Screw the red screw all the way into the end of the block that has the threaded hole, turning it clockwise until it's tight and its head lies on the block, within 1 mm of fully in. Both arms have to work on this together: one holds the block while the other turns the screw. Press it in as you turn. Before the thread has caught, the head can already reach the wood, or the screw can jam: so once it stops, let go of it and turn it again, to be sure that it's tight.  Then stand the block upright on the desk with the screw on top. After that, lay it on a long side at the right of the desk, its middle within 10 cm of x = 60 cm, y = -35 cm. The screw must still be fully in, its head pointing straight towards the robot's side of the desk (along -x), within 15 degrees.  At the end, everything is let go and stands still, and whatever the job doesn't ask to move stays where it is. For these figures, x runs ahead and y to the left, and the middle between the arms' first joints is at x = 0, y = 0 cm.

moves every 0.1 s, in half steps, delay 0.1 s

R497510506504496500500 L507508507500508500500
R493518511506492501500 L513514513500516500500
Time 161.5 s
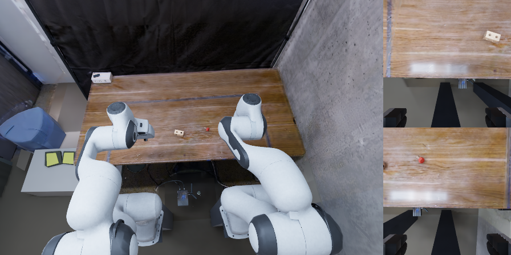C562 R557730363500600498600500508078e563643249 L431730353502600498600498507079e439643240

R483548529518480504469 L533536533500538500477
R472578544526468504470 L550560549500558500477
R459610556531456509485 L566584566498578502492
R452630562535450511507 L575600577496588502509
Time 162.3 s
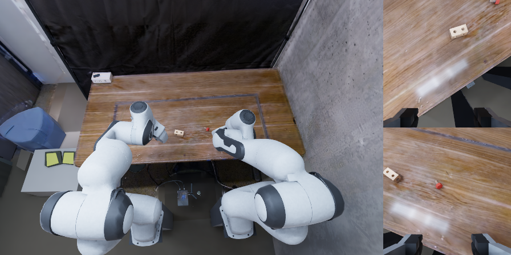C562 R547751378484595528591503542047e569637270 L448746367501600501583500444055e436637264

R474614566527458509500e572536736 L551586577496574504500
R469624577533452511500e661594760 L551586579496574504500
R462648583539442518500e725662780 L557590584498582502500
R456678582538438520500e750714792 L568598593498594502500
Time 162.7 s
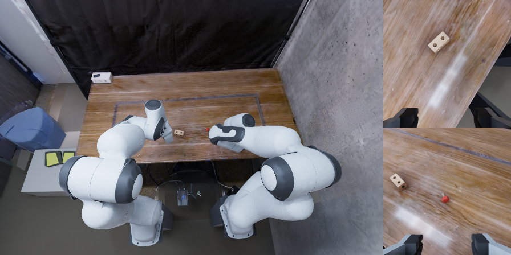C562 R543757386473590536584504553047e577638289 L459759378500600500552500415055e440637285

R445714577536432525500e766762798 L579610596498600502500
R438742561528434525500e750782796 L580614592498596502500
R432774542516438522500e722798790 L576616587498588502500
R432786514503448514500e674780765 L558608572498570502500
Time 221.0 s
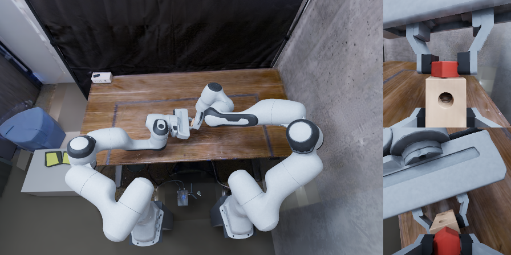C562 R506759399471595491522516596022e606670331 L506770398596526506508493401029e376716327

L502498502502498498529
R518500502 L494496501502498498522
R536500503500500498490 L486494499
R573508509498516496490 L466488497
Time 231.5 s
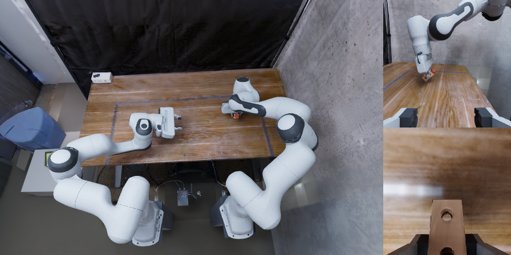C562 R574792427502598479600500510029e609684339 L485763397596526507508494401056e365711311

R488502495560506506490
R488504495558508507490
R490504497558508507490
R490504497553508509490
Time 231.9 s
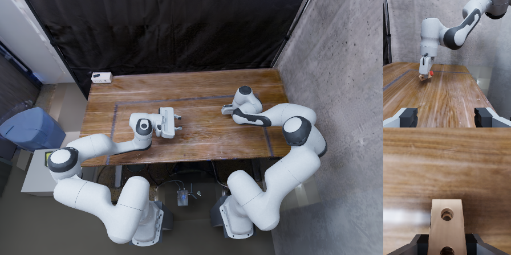C562 R574794431501599511599498510029e613681334 L485763397596526507508494401056e365711311

R490504495549508509490e505490488
R490506495541508510490e502498496
R486506497537506509490
R484510499531506511490
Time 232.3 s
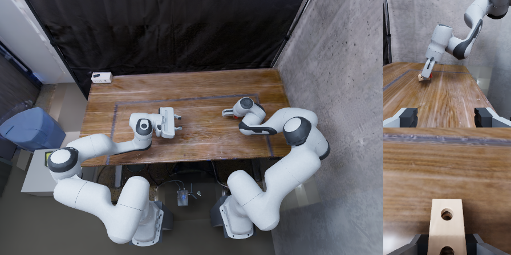C562 R575796433500593536599496510029e614682333 L485763397596526507508494401056e365711311

R482514502527506513490
R482516504519506514490
R480518504513506513490
R480518502507506515490
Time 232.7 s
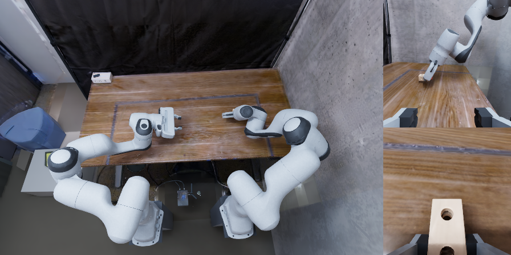C562 R575798433501588548599494509029e615683334 L485763397596526507508494401056e365711311

R480518500503506514490
R480516498503506514490
R482514498501506512490
R482510498501504512490
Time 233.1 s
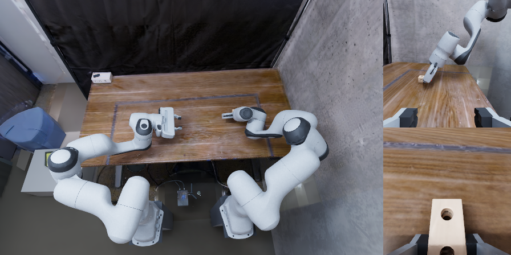C562 R575801433500587549599495509029e616686334 L485763397596526507508494401056e365711311

R482508496501504512490
R482504496501504512490
R482504496501504512490
R482504496501504512490
R482504496501504512490
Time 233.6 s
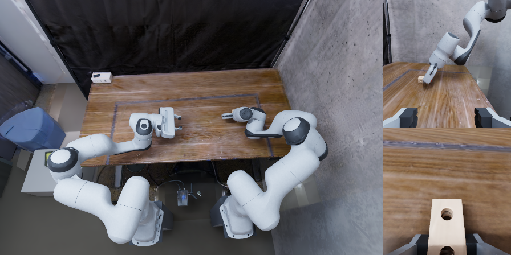C562 R575801433500587549600496509029e616687335 L485763397596526507508494401056e365711311

R484504497501504510490
R490502497501504506490
R494502497
R496502498
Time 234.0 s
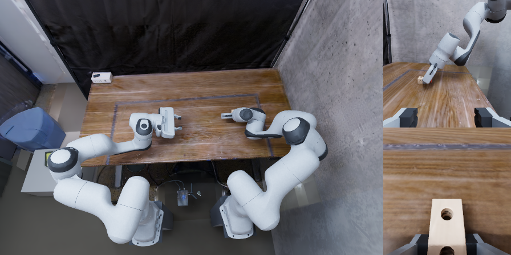C562 R573801433497586550600500507029e616687335 L485763397596526507508494401056e365711311

R496502498
R496502498
R498502498
R498502498
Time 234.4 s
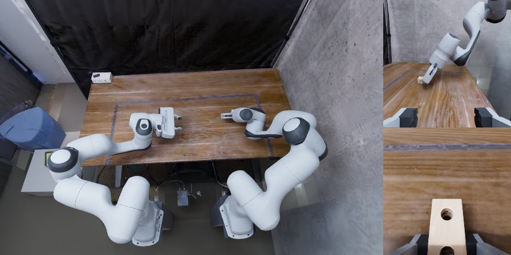C562 R573801433497586550600500506029e616688335 L485763397596526507508494401056e365711311

hold
R500500498498500500531
R502498498498500500531
R503488494498500500523
R507476491
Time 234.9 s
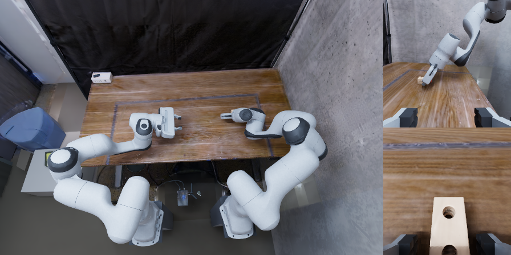C562 R572802433496586550600501506059e616688335 L485763397596526507508494401056e365711311

R508442479
R511412467
R514376457
R519350450499500494500e476366413
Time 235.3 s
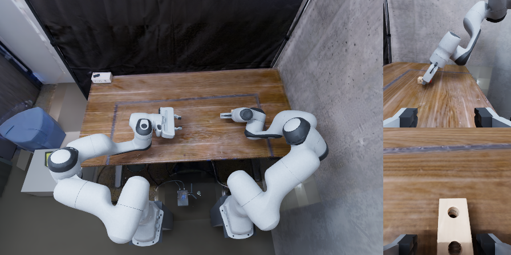C562 R571798432494586550600503506057e615685333 L485763397596526507508494401056e365711311

R521362448499498492500e474374415
R521386448497498490500
R519430452497498490500
R514462461495498491500
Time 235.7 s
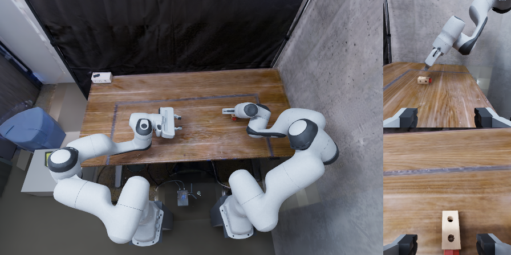C562 R572781429494585552600503505057e614672326 L485764397596526507508494401056e365711311

R511480471495496493500
R508486477496498496500
R510486481496498496500
R512486483
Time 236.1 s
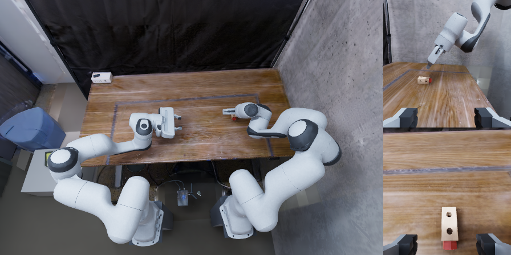C562 R572779427495586551600502506057e612669323 L485764397596526507508494401056e365711311

R511486487
R507486491
R503490494
R498496498
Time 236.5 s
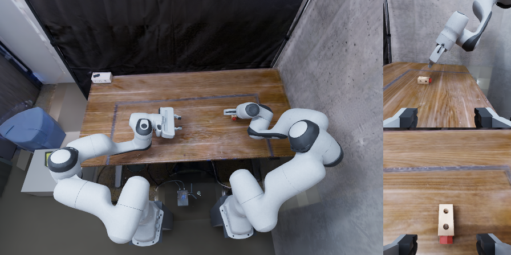C562 R574777425496587550600501506057e611667322 L485764397596526507508494401056e365711311

hold
hold
R500504502
R500504504
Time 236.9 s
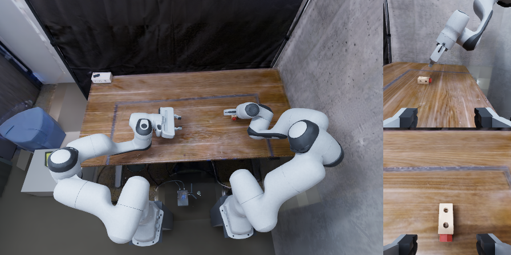C562 R574777425497587550600500507057e611666321 L485764397596526507508494401056e365711311

R500504504
R500504504
R500504504
R500504504
R500504504
R500504504
R500504504
R500502504
R500502504
R502502504
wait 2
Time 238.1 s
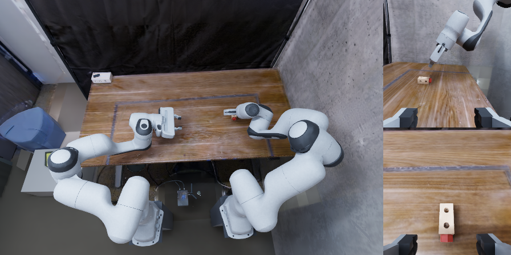C562 R574777425496587550600501506057e611666321 L485764397596526507508494401056e365711311

hold
hold
hold
hold
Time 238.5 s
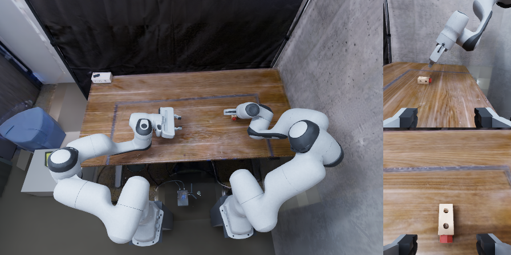C562 R574777425496587550600501506057e611666321 L485764397596526507508494401056e365711311

hold
hold
hold
hold
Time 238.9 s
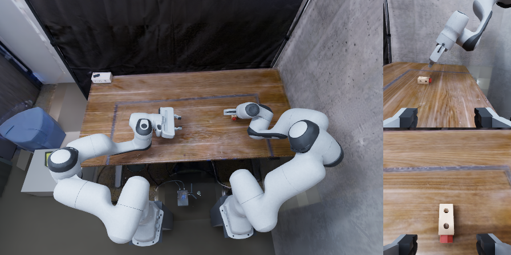C562 R574777425496587550600501506057e611666321 L485764397596526507508494401056e365711311

hold
hold
hold
hold
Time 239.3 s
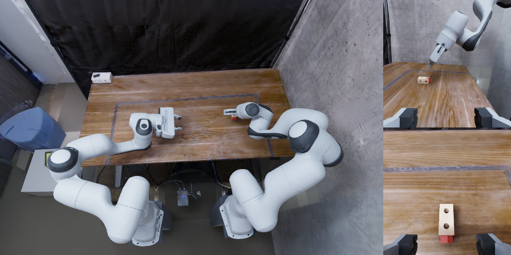C562 R574777425496587550600501506057e611666321 L485764397596526507508494401056e365711311

done
